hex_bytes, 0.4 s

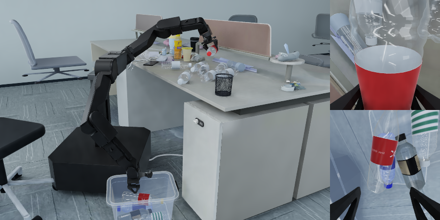R -169 982 1411, 7 97 24, 3 24 -97, 77. L 349 319 2115, 43 89 -14, -84 46 30, 59. Camera 1184, 0 34 94, 100 0 0

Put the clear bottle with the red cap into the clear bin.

8EA7736278478467FD3928D77B07618CF86A90A85A
